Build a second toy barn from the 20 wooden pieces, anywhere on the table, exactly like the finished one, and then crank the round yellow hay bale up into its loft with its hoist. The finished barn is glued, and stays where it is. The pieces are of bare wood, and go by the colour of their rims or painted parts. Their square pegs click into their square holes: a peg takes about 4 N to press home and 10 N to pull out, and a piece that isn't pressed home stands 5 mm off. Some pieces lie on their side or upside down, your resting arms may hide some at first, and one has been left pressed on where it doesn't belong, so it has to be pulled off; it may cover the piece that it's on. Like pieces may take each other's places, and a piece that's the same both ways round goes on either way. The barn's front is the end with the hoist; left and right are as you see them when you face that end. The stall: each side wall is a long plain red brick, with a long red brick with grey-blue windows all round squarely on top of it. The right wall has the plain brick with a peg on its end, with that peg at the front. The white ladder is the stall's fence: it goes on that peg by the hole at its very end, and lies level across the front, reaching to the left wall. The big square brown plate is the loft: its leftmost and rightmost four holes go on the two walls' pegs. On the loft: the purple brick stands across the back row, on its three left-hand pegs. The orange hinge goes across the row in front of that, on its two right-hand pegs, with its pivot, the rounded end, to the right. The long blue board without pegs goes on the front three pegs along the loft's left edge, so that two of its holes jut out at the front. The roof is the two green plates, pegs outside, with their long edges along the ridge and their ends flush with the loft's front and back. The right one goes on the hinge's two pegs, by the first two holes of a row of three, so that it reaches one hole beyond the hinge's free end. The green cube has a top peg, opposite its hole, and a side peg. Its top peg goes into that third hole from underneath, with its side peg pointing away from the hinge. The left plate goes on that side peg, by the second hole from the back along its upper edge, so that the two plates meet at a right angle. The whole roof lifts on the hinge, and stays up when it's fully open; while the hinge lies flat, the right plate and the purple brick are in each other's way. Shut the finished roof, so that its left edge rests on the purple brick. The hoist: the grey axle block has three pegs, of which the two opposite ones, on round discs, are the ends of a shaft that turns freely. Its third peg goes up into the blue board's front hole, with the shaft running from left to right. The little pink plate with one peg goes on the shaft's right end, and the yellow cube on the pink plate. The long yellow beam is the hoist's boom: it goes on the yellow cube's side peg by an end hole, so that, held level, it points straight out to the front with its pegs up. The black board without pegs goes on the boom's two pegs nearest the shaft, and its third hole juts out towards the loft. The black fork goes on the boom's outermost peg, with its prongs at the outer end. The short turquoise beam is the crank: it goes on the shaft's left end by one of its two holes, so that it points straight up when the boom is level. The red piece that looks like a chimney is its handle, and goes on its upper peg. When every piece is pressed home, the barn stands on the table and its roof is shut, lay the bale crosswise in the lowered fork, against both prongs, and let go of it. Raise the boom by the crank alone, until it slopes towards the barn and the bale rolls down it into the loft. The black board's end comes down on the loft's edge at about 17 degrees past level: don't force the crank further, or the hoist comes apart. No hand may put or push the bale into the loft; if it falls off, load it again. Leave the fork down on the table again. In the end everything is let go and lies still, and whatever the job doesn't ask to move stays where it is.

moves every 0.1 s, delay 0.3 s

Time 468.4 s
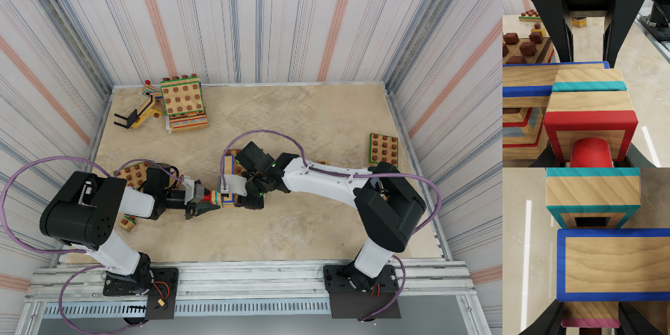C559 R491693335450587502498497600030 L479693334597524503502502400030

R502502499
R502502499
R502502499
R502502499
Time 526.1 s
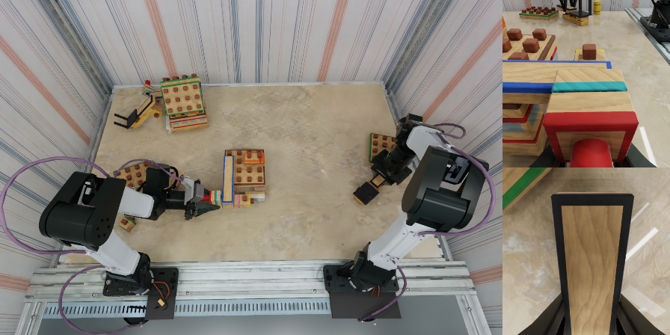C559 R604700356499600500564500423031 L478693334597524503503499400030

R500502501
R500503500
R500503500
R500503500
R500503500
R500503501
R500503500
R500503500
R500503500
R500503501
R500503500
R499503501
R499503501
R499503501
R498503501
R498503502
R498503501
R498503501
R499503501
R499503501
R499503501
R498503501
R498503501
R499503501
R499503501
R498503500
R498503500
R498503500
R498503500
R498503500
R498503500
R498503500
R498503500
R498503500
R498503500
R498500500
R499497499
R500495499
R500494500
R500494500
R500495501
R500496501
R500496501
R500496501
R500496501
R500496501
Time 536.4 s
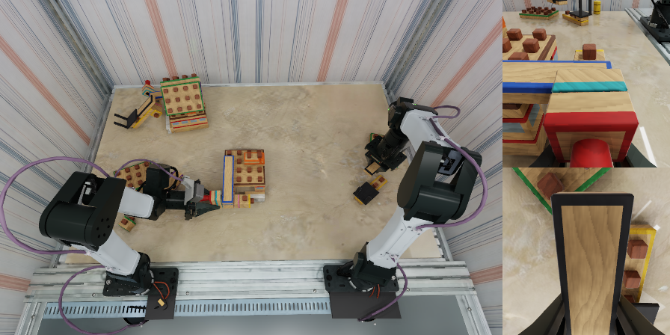C559 R600694360498600496563498422031 L478693334597524503503500400030

R514500496507498496490
R511501501507499496490
R509501502507499496490
R508503502507499496490
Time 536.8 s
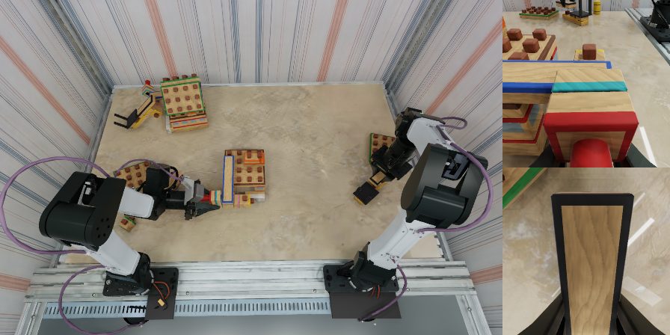C559 R603697355497600494562497422031 L478693334597524503503500400030

R508501502506499496490
R508502502506499496490
R507502500505499497490
R507503499504499497490
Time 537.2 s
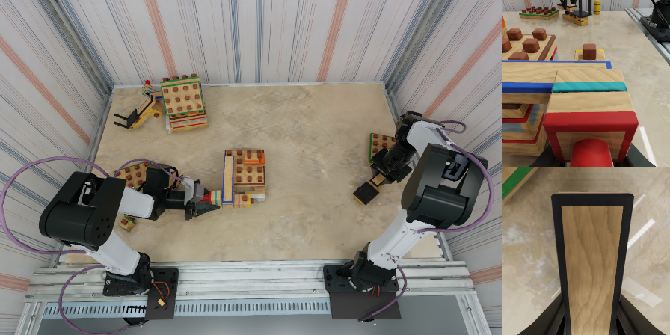C559 R603699355497600495562498422031 L478693334597524503503500400030

R507501499504499497490
R507500500504499497490
R507500500504499497490
R507499500504499497490
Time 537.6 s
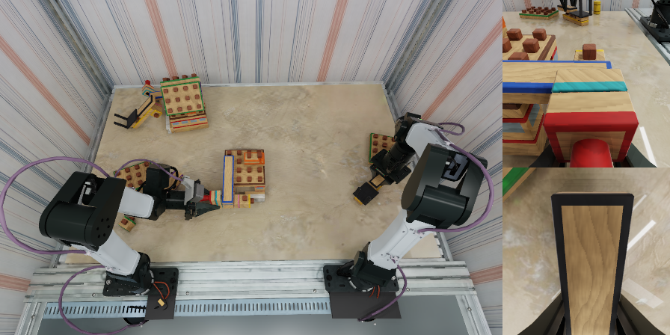C559 R603700355497600495562498422031 L478693334597524503503500400030

R507499500504499497490
R507499500504499497490
R507499500504499497490
R506499500503500498490
R504498500
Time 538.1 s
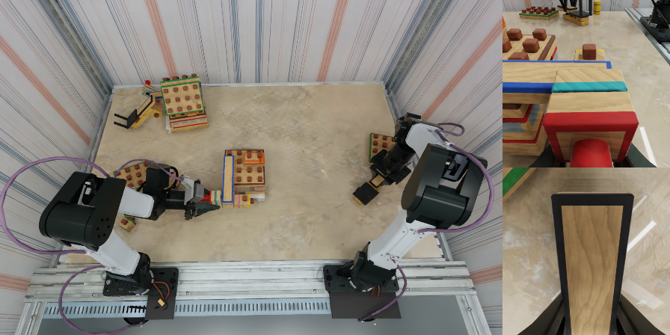C559 R603700355498600496563499422031 L478693334597524503503500400030

R502498501
R501497501
R500497501
R500497501
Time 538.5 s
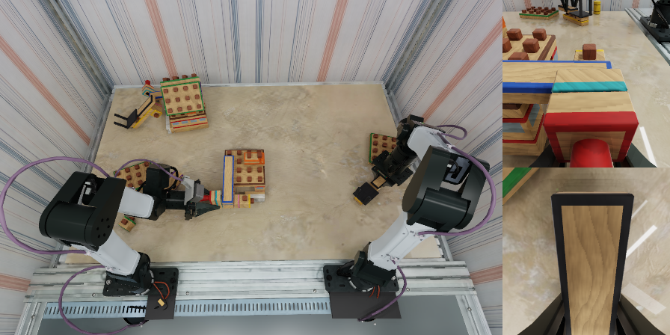C559 R605701354499600498563499422031 L478693334597524503503500400030

hold
hold
hold
hold
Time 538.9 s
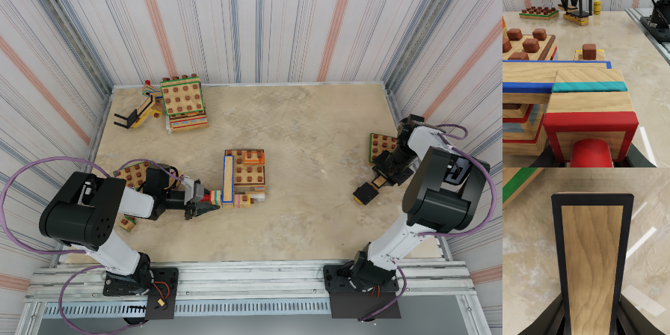C559 R605700355500600499563499422031 L478693334597524503503500400030

R498501501500499500490
R498502502
R498502501
R499502501
R499502501
R499502501
R499502501
R499502500
R499502500
R499502500
R499502499
R499501499
R499501499
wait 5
R500502499
R500503499
R499503499
R500503500
R500503500
R500502501
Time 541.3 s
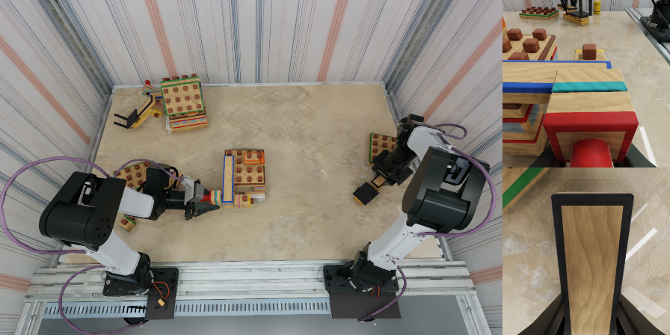C559 R605700355500600499563500422031 L478693334597524503503500400030

R500502501
R500502501
R500502501
R500502500
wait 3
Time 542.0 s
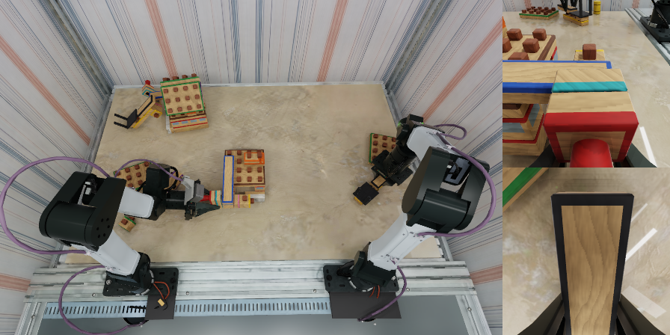C559 R605700355500600500563500422031 L478693334597524503503500400030

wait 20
R500502500
hold
hold
hold
hold
hold
hold
hold
hold
hold
R499503499
R499504499
R498503499
R498503498
R498503497
R498503497
R498503497
R498503497
R498503497
R498503497
R498503497
R498503497
R499504498
R500504498
R499504497
R499503497
R499503497
R499503497
R499503497
R499503497
R499503497
R499503497
R499503497
R499503497
R500500498
R500498498
R500495499
R501495501
R501494501
R501495500
R500495499
R500495499
R500495499
R500495499
R500495499
R500495499
R500495500
R500495499
R501495500
R501496502
R501497502
R500498502
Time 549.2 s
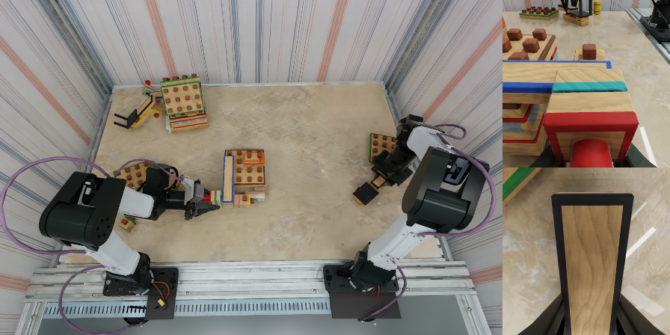C559 R604700354500600498563499423031 L478693334597524503503500400030

hold
hold
R501501501
R501503502502500499490
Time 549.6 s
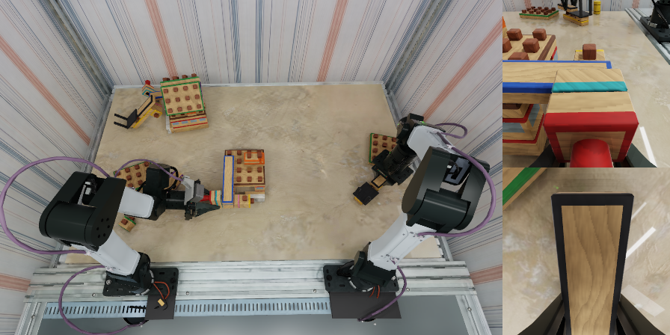C559 R605699355500600499563499423031 L478693334597524503503500400030

R501504501
R500505501
R501506500501500499490
R500508500
R501507500
R501507500
R501507500
R501507500
R501507500
R501506500
R501504502
R501502501
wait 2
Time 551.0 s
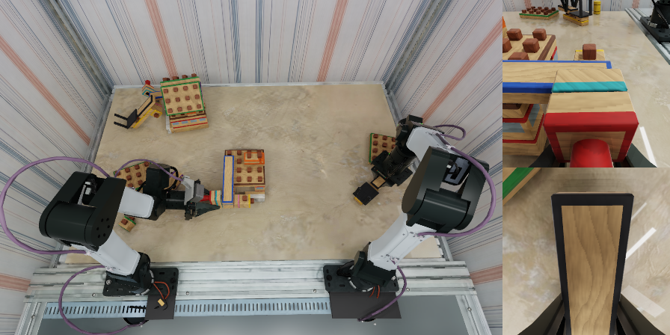C559 R604701355500600499563499423031 L478693334597524503503500400030

hold
hold
R499506496498500501490
R497512492496500502490
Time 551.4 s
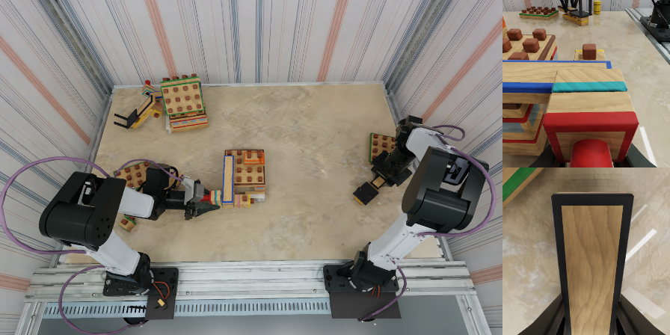C559 R605701355501600500563499423031 L478693334597524503503500400030

R495519487493500503490
R493524483491500504490
R492529478488500504490
R490533474486500505490
R490530477485500505490
R491529479484500504490
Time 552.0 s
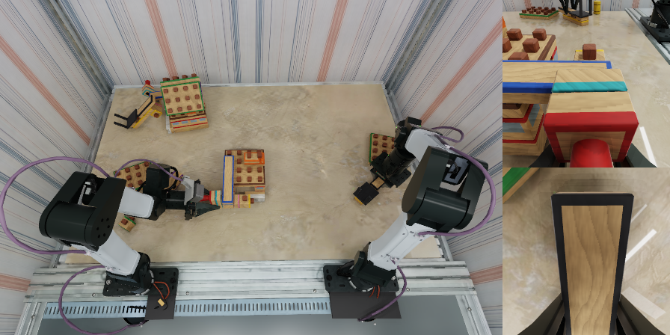C559 R605703355501600499563499423031 L478693334597524503503500400030

R493529478485500506490
R494527478488500507490
R493527475490500507490
R490529471491500507490
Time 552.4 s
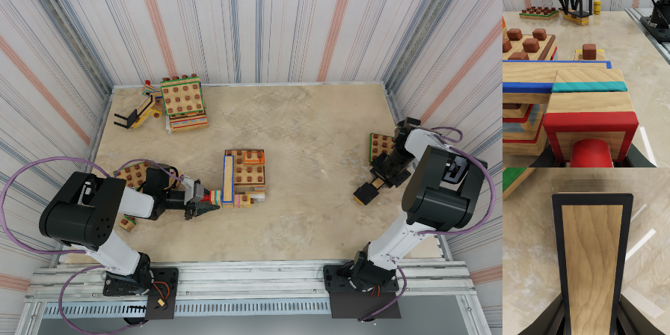C559 R605703355501600499563498423031 L478693334597524503503500400030

R489530471490500505490
R488529471489500503490
R488529473487500502490
R489529476485500502490
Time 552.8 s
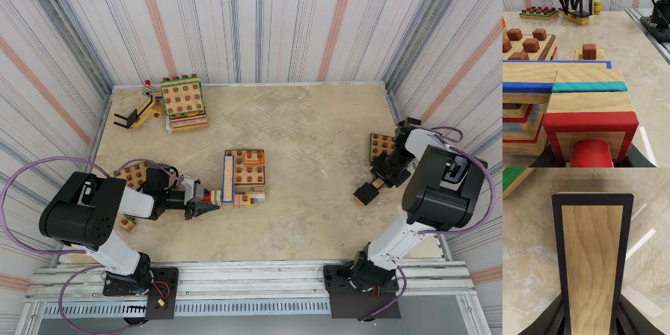C559 R605703355500600500564500423031 L478693334597524503503500400030

R493521483489501502490
R497514489493501504490
R498508494496501503490
R500500501499500502490
